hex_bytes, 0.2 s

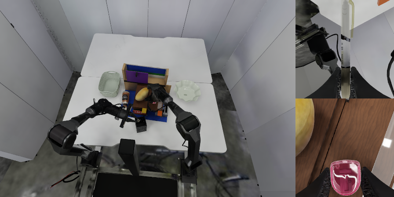R 69 919 553, -8 94 34, 98 0 21, 35. L -41 824 355, 88 44 -19, 38 -38 84, 10. Camera 1065, 2 85 52, 100 -3 0

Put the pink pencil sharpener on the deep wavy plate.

86480A6C9800800800FFF9518038A37D07A46FCFFF
